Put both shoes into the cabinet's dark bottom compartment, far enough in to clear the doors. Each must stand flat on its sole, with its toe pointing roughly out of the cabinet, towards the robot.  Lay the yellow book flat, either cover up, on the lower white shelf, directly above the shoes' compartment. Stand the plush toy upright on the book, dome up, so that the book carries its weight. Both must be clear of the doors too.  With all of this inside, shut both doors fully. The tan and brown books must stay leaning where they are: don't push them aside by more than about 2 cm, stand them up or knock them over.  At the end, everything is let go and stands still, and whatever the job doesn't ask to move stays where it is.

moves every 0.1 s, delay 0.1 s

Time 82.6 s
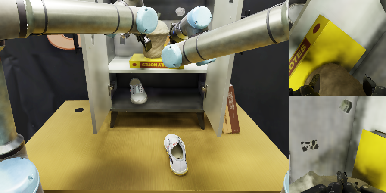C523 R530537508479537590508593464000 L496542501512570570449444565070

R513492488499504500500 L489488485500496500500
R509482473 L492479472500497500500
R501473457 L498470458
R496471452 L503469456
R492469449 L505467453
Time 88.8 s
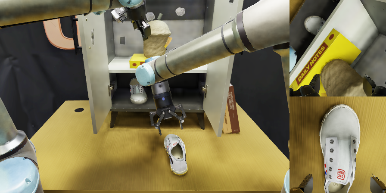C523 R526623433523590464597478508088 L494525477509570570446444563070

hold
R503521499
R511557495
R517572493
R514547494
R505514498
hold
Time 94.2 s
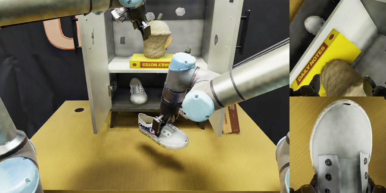C523 R514613427481595524429504429067 L494525477509570570446444563070

R506485592516538513490
R516481607519545517490
R527479608521547519490
R535480598520544519490
R536483577516536516490
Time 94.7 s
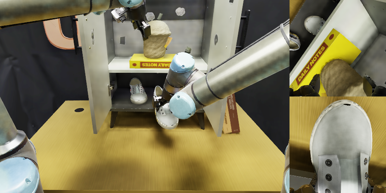C523 R523605471488578561401495487067 L494525477509570570446444563070

R527488549511523511490
R513494522505510505490
R504498506502503501490
hold
hold
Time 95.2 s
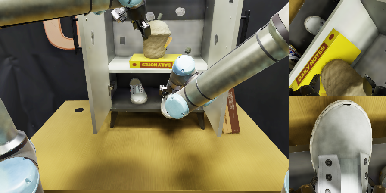C523 R530602483495571570401486507067 L494525477509570570446444563070

hold
R498501505501499501490
R497500518504499501490
R496500537508499502490
R499501553512500502490
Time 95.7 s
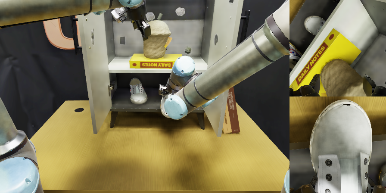C523 R529602488493568573401485505067 L494525477509570570446444563070

R503504561514500502490
R509507561515501501490
R514509555514501500490
R516510544512502500490
R513507528508501499490
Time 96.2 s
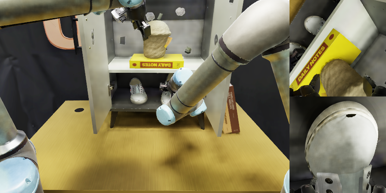C523 R533605514493550586402482502067 L494525477509570570446444563070

R508505513504501499490
R504501503
R502501500
hold
hold
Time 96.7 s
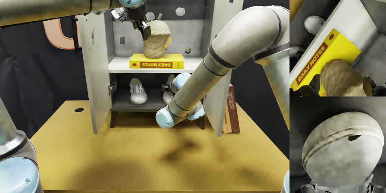C523 R535606517494547588401483502067 L494525477509570570446444563070

R501502500500500500522
R501503500500500500522
R501503500500500500522
R501502500500500500515
R501493489
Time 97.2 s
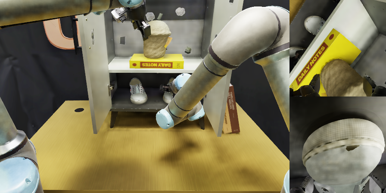C523 R535606517494547588402483502088 L494525477509570570446444563070

R500485478
R500476463
R499473457
R500482469
R499491487
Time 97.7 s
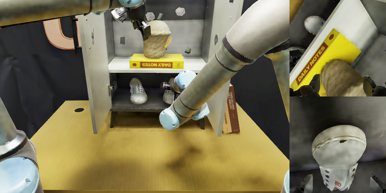C523 R535598503494547588401483502088 L494525477509570570446444563070

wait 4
R499500498
R495498493498498499500
R490494484496496497500
R485490474494493496500
R482489464493490494500
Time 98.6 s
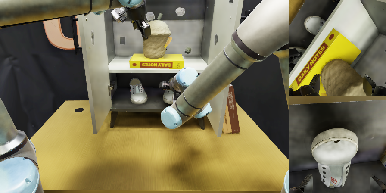C523 R532596498492551586401486499088 L494525477509570570446444563070

R482489455492488493500
R482490447491486492500
R486491439489486491500
R490494432488484490500
R496497425488483489500
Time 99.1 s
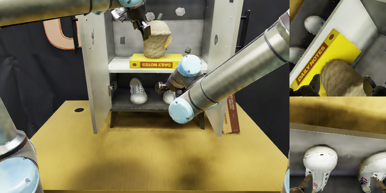C523 R524593475483565574402497480088 L494525477509570570446444563070

R503502421488482488500
R511507418487482488500
R519511418487482487500
R526516419487482487500
R532520422488483487500
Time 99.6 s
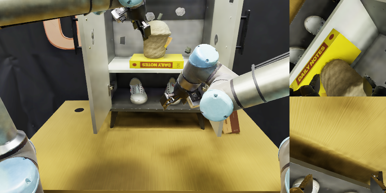C523 R529596439479582553412508453088 L494525477509570570446444563070

R538524426488484487500
R542527432489484487500
R543528438489485488500
R543529445490486488500
R541528452491488489500
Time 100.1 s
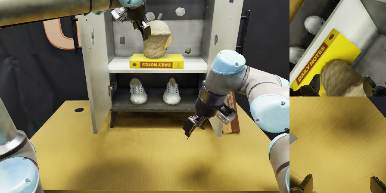C523 R547608408486594532428513432088 L494525477509570570446444563070

R538526460493489490500
R534523468494491492500
R528519475495492493500
R521515483496494495500
R512510489497496497500
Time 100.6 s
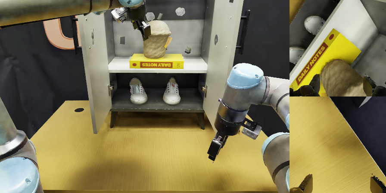C523 R561618394495598521440514422088 L494525477509570570446444563070

R505505495
R501501498
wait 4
L500503495
L499510480497500499500
L497522458494501498500
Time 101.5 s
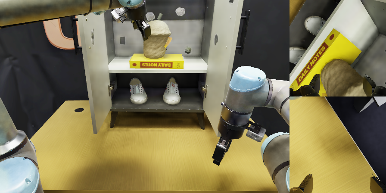C523 R562619392495598520441513420088 L494526475509571570446445563070

L492535436491502498500
L485548420489503498500
L476560410488503498500
L466573406486502499500
L457584407486501500500
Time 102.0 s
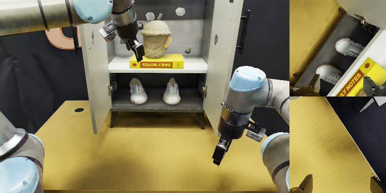C523 R562619392495598520441513420088 L485548441514581557447458574070

L450592413486500502500
L447597423487499503500
L446598435488498505500
L448595447490498505500
L453587458492498505500
